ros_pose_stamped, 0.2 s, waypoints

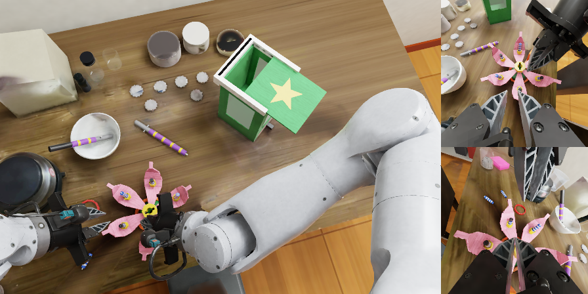R 234 80 85, 37 61 -71, 92 -15 35, 0. L 258 158 114, 12 -52 -85, -97 -26 2, 18. Camera 142 -34 870, 26 -11 -96, -27 -96 4
right_pose: {position: {x: 0.2342, y: 0.0801, z: 0.0851}, orientation: {x: -0.662, y: -0.644, z: -0.371, w: 0.096}}
right_gripper: {position: 0.0000}
left_pose: {position: {x: 0.2580, y: 0.1581, z: 0.1138}, orientation: {x: 0.765, y: -0.583, z: 0.212, w: 0.175}}
left_gripper: {position: 0.0183}

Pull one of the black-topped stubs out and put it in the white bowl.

left_pose: {position: {x: 0.2501, y: 0.1538, z: 0.1070}, orientation: {x: 0.763, y: -0.588, z: 0.209, w: 0.172}}
left_gripper: {position: 0.0180}
